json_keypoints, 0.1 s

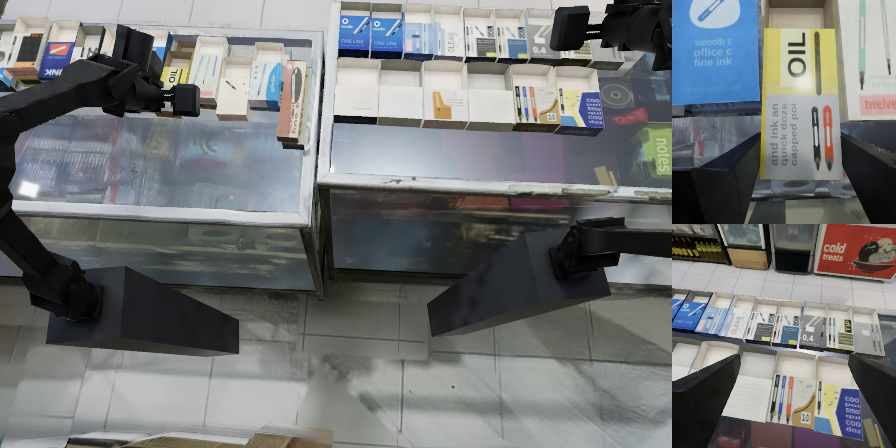R 353 -469 256, 73 1 -68, 0 -100 -1, 86. L 409 317 44, 45 -8 -89, -16 -99 0, 54. Camera -159 -5 833, 32 -2 -95, -8 -100 -1
{"right": {"points": [265.0, -470.1, 337.2, 353.0, -416.1, 256.3, 353.2, -522.1, 255.3]}, "left": {"points": [354.9, 325.8, 151.1, 403.2, 280.1, 44.6, 415.0, 353.1, 44.3]}}

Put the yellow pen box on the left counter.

{"right": {"points": [265.0, -470.1, 337.2, 353.0, -416.1, 256.2, 353.2, -522.1, 255.3]}, "left": {"points": [350.9, 326.8, 159.5, 399.3, 283.1, 52.9, 410.6, 352.2, 52.7]}}
